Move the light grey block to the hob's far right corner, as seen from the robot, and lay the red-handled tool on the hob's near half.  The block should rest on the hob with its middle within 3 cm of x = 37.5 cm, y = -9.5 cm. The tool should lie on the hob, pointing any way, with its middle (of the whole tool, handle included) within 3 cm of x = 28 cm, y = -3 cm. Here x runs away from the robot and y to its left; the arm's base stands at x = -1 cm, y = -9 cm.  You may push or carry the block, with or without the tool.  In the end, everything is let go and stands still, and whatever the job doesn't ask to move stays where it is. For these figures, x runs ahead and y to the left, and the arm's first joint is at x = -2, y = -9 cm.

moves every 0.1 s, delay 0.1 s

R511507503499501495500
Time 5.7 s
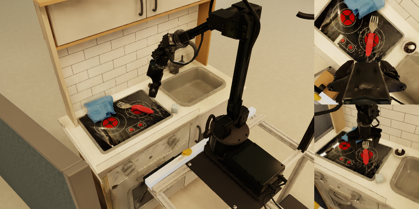C541 R500640427476597504481499402056

R520512504499501491500
R533521507498502489500
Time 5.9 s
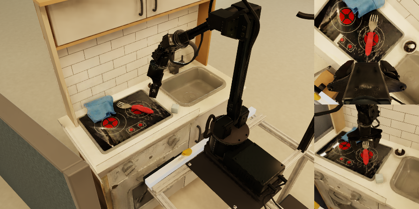C541 R501642428479598504481500402056

R542527510497503489500
R540525509497503488500
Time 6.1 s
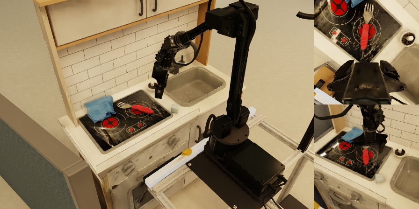C541 R507645431486599503478500402056

R533521506497503488500
R517511502498501494500
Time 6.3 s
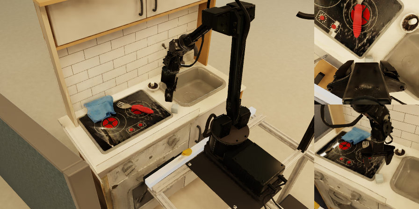C541 R515650433495600501476500403056

R506504499
R502501499
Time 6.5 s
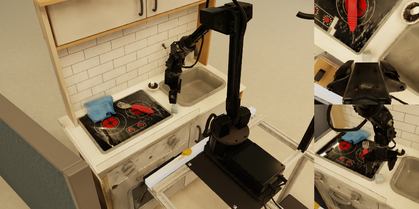C541 R518652433498600500474499403056

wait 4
R501512499
R501523500
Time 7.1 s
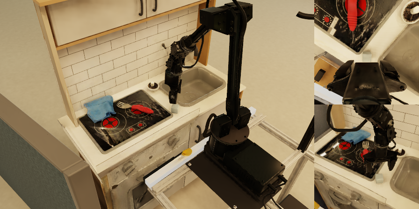C541 R518653433498600500474500403056

R502527497
R502525497
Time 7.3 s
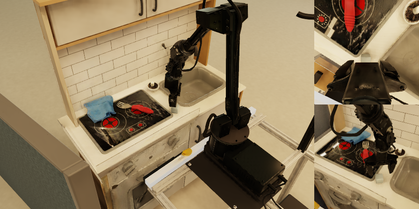C541 R518658434498600501475501403056

R501518498
R500513498
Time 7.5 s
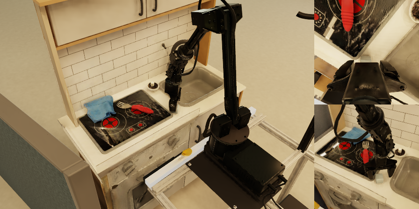C541 R518662433499600501475500403056

R500507498500500500460
R501502499500500500460
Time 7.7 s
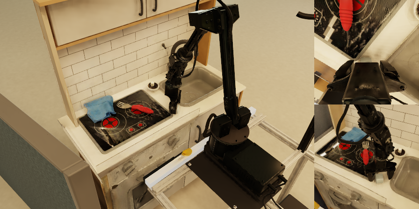C541 R518664433499600501475500403049

R501501498499500500472
R500500499500500500489
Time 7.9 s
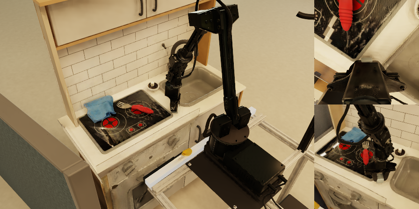C541 R518665433499600501475501403024

R500500499500500500490
R500500499500500500490
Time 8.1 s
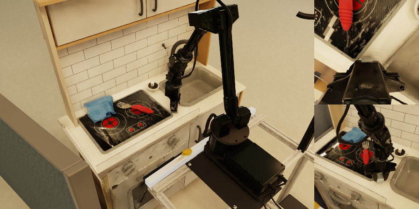C541 R518665433499600501475501403024

R500491499
R500483499
R494478503
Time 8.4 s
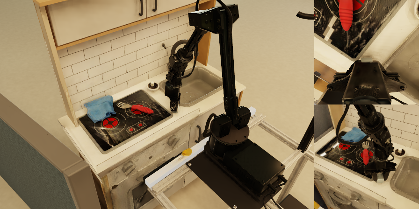C541 R518664433499600501475501403024

R490476507
R492485506
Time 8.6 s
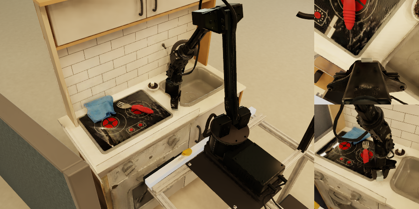C541 R519660433500600499474499403024

R494492505
R497497501
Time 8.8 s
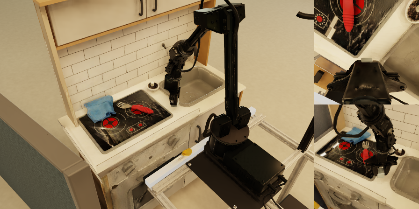C541 R518658434499600499474499403024

R497497501
R497497501
R497497501
R497497501
R498497501
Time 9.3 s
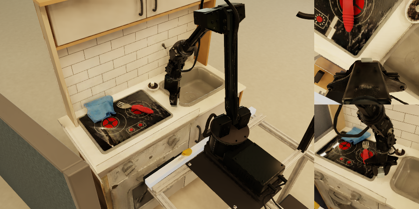C541 R518658434499600499473499404024

R498498501
hold
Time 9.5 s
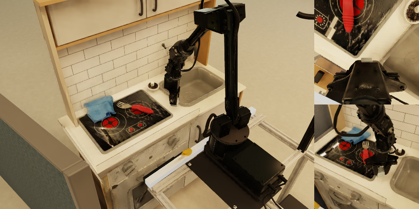C541 R518658434499600499473499404024

hold
R487499508500493500490
R475500516500487500490
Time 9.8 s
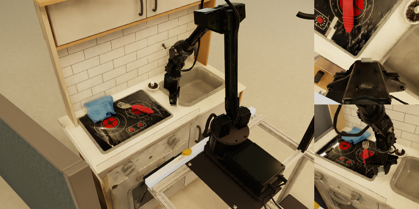C541 R517657435499600500474499403024

R461502525500485500490
R454505528499485499490
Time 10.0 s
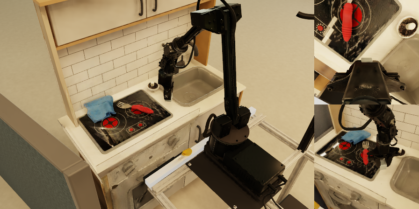C541 R511656440498600501482500402024

R451507531500484499490
R451509530500484499490
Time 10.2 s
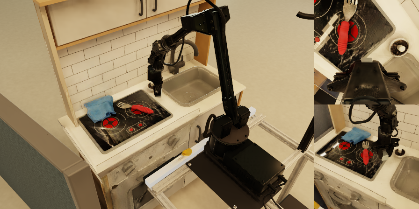C541 R501656446498600501493500400024

R467518520499488499490
R481526509499492499490
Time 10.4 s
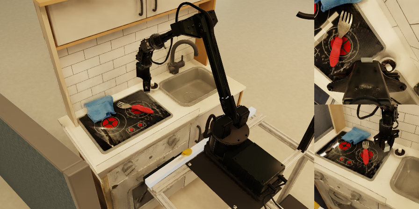C541 R492657452498600501503501400024

R494524501498496498490
R499518500
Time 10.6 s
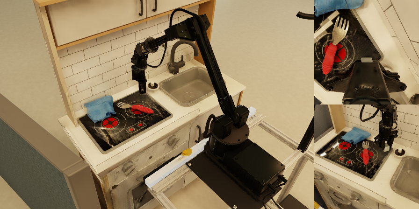C541 R489662453499600500506500400024

R500509500500499500517
R500505499500499500517
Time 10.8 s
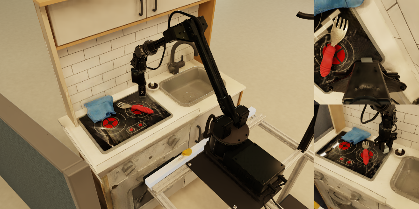C541 R489664453499600499507499400026

R501505499500499500511
R500504500
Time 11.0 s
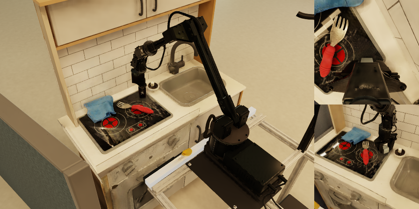C541 R489664453500600498507498400039

R500503500
R500503500
R500503500
R500492500
R500481500
R501472489500507500506
